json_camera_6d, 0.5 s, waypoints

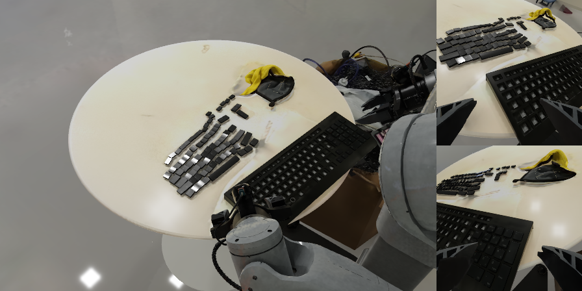R 379 -80 968, -76 29 57, 41 -47 78, 79. L 59 127 765, 0 -14 99, 96 -28 -4, 79. Camera 712, 0 -69 -72
{"right": {"position": [0.379, -0.080, 0.968], "rotation": [-0.498, -0.834, -0.237, 0.409, -0.467, 0.784], "gripper": 0.079}, "left": {"position": [0.059, 0.127, 0.765], "rotation": [-0.288, -0.949, -0.131, 0.958, -0.285, -0.041], "gripper": 0.079}}

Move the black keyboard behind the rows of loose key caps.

{"right": {"position": [0.383, -0.057, 0.973], "rotation": [-0.490, -0.845, -0.213, 0.417, -0.442, 0.794], "gripper": 0.079}, "left": {"position": [0.080, 0.141, 0.781], "rotation": [-0.281, -0.953, -0.115, 0.958, -0.272, -0.089], "gripper": 0.079}}
